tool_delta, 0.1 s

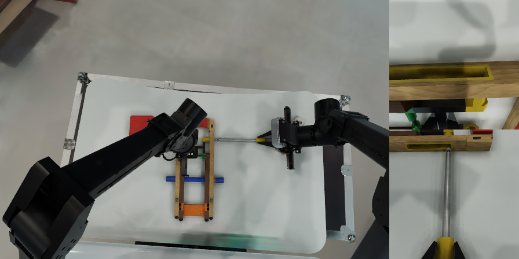R 196 743 137, -83 56 2, 2 0 100, 14. L -3 742 116, 25 97 0, 2 -1 100, 7. Camera 759, 0 98 22, 100 0 0

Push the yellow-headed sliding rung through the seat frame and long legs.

R503500505500500500486 L500500500500500500493
